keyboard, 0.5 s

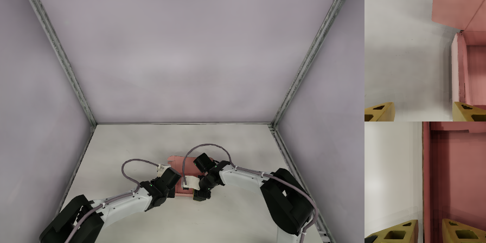R 64 830 354, -40 92 0, 6 3 100, 17. L -74 791 379, 2 80 60, 100 0 -4, 44. Camera 861, 0 71 70, 100 -1 0

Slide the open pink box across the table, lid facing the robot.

R> w1 x17
